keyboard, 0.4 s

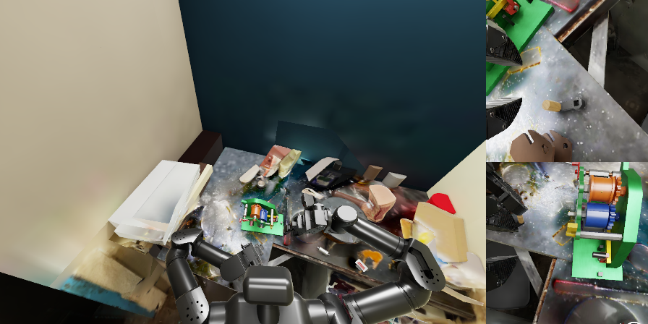R 225 925 421, -30 94 16, 95 32 -7, 30. L 63 1078 393, 12 90 42, -86 30 -40, 40. Camera 1192, 0 71 70, 100 0 0

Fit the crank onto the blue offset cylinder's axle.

L> d3 f5 s11 k9 q2 j1
